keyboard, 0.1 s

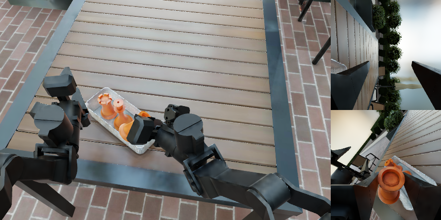R -57 572 353, -65 26 71, 63 70 33, 38. L -242 521 436, -12 0 99, 0 -100 0, 79. Camera 728, 0 83 55, 100 0 0

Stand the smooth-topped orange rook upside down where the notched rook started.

R> d2 r4 s2 k2 e1 j3 x12
